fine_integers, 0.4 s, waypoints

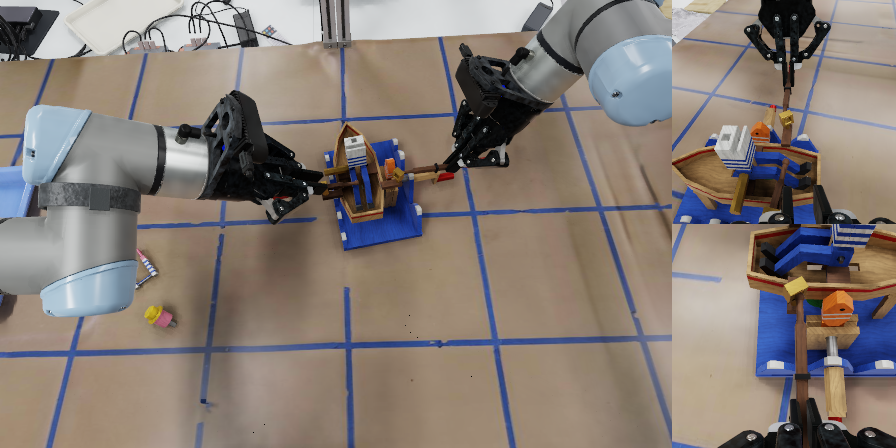R 578 -185 142, -15 44 -89, 98 19 -7, 8. L 512 33 213, 21 -74 -64, -96 -27 0, 18. Camera 226 -16 698, 41 4 -91, -2 -100 -5
57787,-18536,14213,-17492,-20753,-3432,785,51169,3313,21307,19608,-14882,9175,1825

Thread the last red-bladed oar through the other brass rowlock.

57399,-17071,14522,-17490,-20749,-3450,30,51167,3313,21305,19615,-14872,9183,1795
